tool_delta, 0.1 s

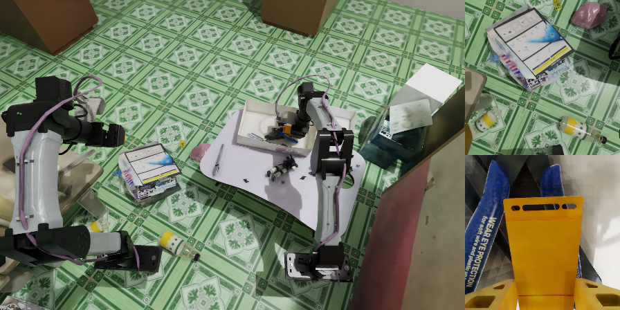R 268 865 651, -1 98 20, 23 -19 95, 35. L -379 586 420, 4 89 45, 100 -1 -6, 94. Camera 896, -1 85 52, 100 1 0

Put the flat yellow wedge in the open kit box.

R503506495498499500465 L500500500
